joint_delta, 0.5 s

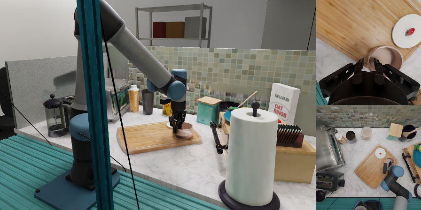R joints -218 -81 125 -134 -90 -120, 436 -166 76, 0 0 -100, 99 -13 0, 34. Camera -510 -578 527, 83 46 -30, 49 -87 0

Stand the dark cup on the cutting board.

R503396461599525504499
